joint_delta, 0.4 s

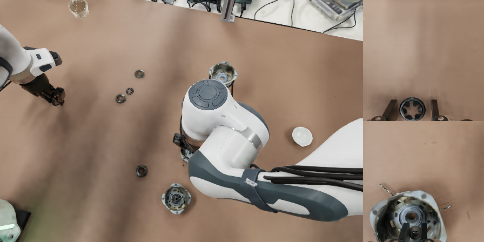R joints 39 37 19 -105 -15 139 64, 351 11 48, -2 1 -100, 1 -100 -1, 14. L joints 20 15 -15 -151 18 166 -14, 419 540 12, 1 -1 -100, 3 -100 1, 40. Camera 147 1 757, 38 9 -92, 25 -97 0

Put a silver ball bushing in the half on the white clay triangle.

R517526486526481499513486 L500500500500501500500499
